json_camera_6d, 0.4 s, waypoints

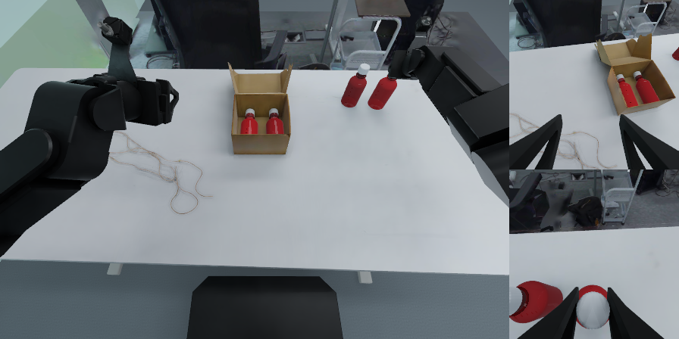R 418 -299 669, 10 -32 94, 99 8 -8, 29. L -179 -141 424, 19 -40 90, 98 18 -13, 60. Base. Camera 580, -2 -50 -87
{"right": {"position": [0.418, -0.299, 0.669], "rotation": [0.050, -0.945, -0.323, 0.993, 0.080, -0.083], "gripper": 0.029}, "left": {"position": [-0.179, -0.141, 0.424], "rotation": [0.107, -0.898, -0.427, 0.976, 0.176, -0.125], "gripper": 0.060}, "base": [0.000, 0.000, 0.000]}

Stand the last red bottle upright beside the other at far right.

{"right": {"position": [0.418, -0.299, 0.669], "rotation": [0.048, -0.942, -0.332, 0.993, 0.079, -0.082], "gripper": 0.052}, "left": {"position": [-0.178, -0.142, 0.425], "rotation": [0.101, -0.900, -0.425, 0.977, 0.171, -0.128], "gripper": 0.061}, "base": [0.000, 0.000, 0.000]}
